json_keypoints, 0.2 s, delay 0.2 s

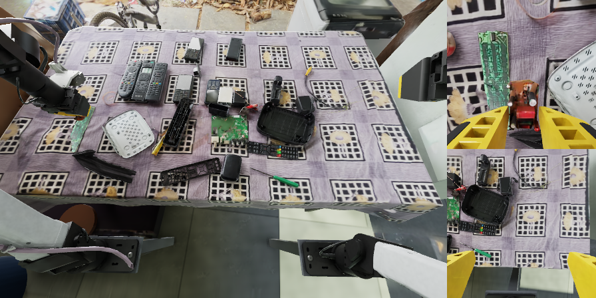R 275 -358 308, 46 0 -89, 0 -100 0, 94. L 378 437 83, 12 2 -99, -3 -100 -2, 28. Camera 54 -5 542, 42 0 -91, 2 -100 0
{"right": {"points": [220.5, -357.9, 415.2, 275.6, -300.8, 308.6, 275.2, -414.8, 308.3]}, "left": {"points": [363.6, 434.6, 202.4, 377.5, 413.1, 82.7, 378.8, 461.4, 83.9]}}

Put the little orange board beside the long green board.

{"right": {"points": [220.5, -357.9, 415.3, 275.7, -300.7, 308.8, 275.3, -414.7, 308.5]}, "left": {"points": [365.9, 502.1, 202.6, 381.8, 492.4, 83.6, 381.6, 512.4, 83.6]}}
